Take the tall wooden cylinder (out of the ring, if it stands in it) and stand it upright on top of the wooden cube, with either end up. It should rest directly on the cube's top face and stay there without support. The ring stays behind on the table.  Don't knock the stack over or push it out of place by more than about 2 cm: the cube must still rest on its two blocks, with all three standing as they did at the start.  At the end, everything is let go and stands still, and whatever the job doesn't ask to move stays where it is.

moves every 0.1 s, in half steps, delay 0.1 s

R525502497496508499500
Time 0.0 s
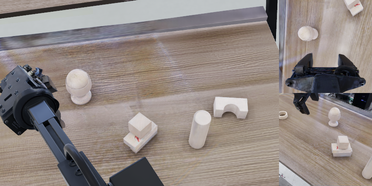C556 R465649342506593535531532410052

R552504498490518499500
R572502498487528499500
R582504499487534499500
R571504499490526499500
R569504500489526500500
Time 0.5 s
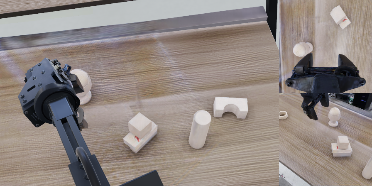C556 R477649342513595528518525405052

R576504502486530500500
R568502505489528500500
R569502503489528500500
R574500502489530500500
R568502502490528502500
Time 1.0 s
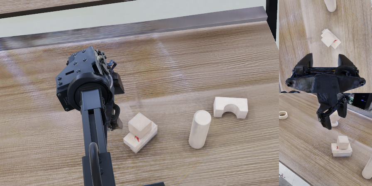C556 R493649342519597516499517401052

R568504502490526499500
R575504500489528497500
R571504499489526497500
R574506499489528500500
R574506499490526499500
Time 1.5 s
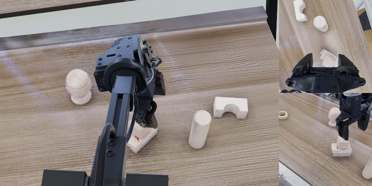C556 R507649342522597505480510402052

R569506498490526499500
R542506497490516499500
R535508498493514499500
R535508498494514500500
R538508498494514500500
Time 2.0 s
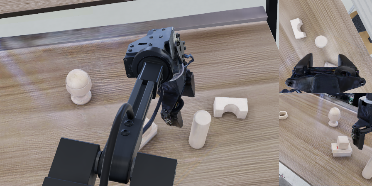C556 R519650343523597495465504406052

R534508497494514500500
R528508497494512500500
R525506497496510499500
R524506495496508499500
R521506495496508499500
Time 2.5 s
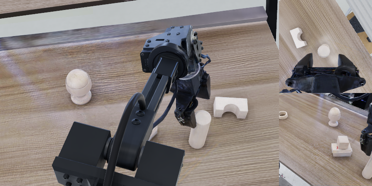C556 R524651343523597491459502409052

R523506497494510500500
R517506497496508501500
R511504497
R508504497
R508504497
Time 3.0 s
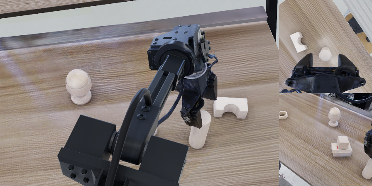C556 R527651343523597489456500410052

R508504497
R508504497
R504502499
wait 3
R500506500
R500512500
R500516497
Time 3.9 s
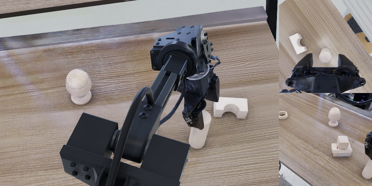C556 R528652342523597487454499411052

R499516499
R499516496
R500518497
R500518497
R499518499
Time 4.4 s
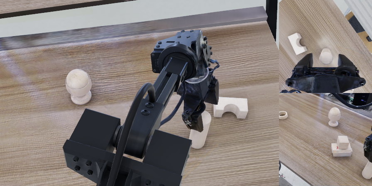C556 R528655343523597488454500411052

R499518496
R500518497
R499514496
R499516496
R500516497
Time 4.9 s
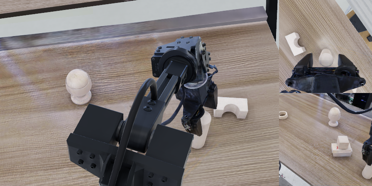C556 R528658343523597488454500411052

R499518496
R499518496
R500520497
R500516497
R499510496
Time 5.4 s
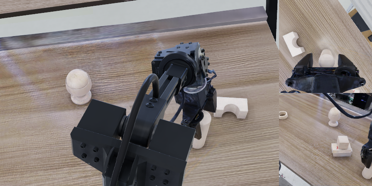C556 R528662343523597488454500411052

R499504496
R500504497
hold
hold
hold
hold
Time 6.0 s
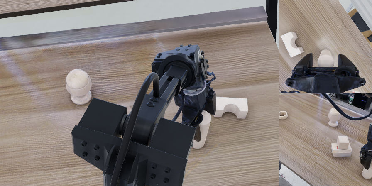C556 R528663342523597487454499411052

hold
R499500499499500501469
R499500499499500501469
R500498500500500500481
R500498500500500500492
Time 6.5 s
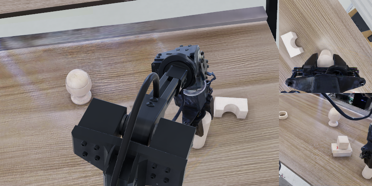C556 R528663342523597487454499411030

R500500500500500500492
R500500500500500500492
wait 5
R500470503501502501490
R499442504
R490416507504514499490
R480398512508524497490
R462402508506526500490
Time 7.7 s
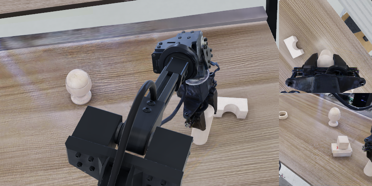C556 R528653341522596482447497415030

R446408509506524500490
R432430509504520499490
R427448510503516500490
R432466507503512503490
R438484507503510503490
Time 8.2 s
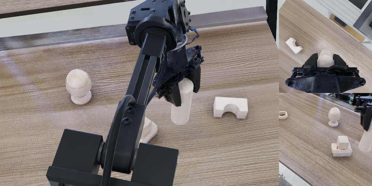C556 R516637341520595478429498430030

R443498501500510500490
R446504501499506501490
R452504501499504501490
R462504499499504501490
R472502500
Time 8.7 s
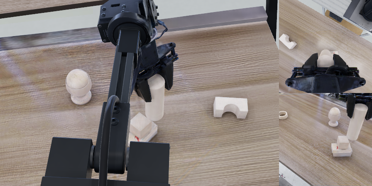C556 R506636342519596477422500437030

R480508500
R483512500
R483514500
R483514503
R483514503503498503490
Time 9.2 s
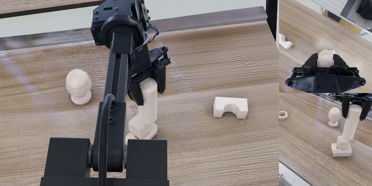C556 R504638341518595476422499438030

R486512503
R487506502
R489500503
R490500502
R490500502
R490500502
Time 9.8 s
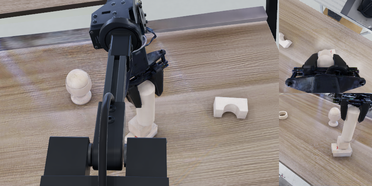C556 R503639341518595476422500438030

R493500502
R496500501
hold
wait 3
R500506500
R499514499
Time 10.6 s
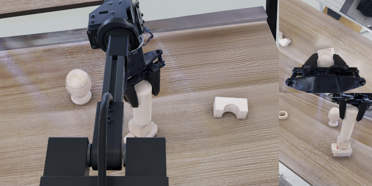C556 R502640342517596477422499437030

R501516499
R501516499500500497490
R500516497
R501516499
R501510499
